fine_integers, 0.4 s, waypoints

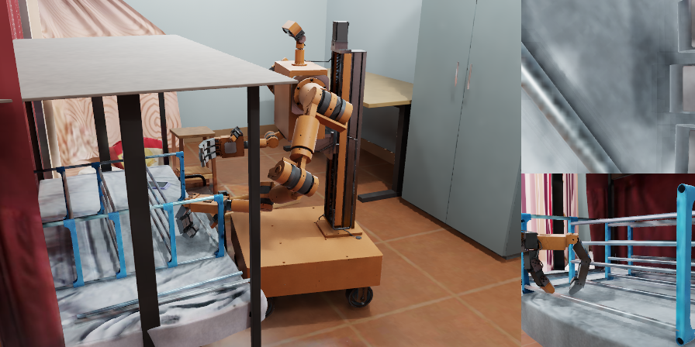R 321 -323 216, -5 99 12, -59 -12 80, 114, tips -130 -31 146, -226 -161 109, -204 -194 105, -174 -219 94. L 475 246 42, -15 -1 -99, 92 37 -14, 49, tips -135 60 128, -143 115 127, -118 141 127, -93 166 116. Base. Camera 586 2128 964, -17 -92 -34, -98 18 0
32066,-32289,21629,-6208,17337,19799,11400,-13043,-3079,14649,-22551,-16117,10932,-20371,-19419,10518,-17449,-21921,9389,47471,24578,4172,-16946,-24997,1412,4851,-13524,5957,12828,-14298,11491,12748,-11806,14132,12706,-9333,16576,11566,0,0,0

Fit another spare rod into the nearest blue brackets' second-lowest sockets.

32147,-32237,21530,-6201,17315,19802,11360,-13117,-3140,14600,-22492,-16080,10967,-20342,-19396,10529,-17404,-21887,9415,49259,23234,10172,-16962,-25010,1479,4772,-13528,6012,12780,-14298,11491,12748,-11806,14132,12706,-9251,16489,11562,0,0,4
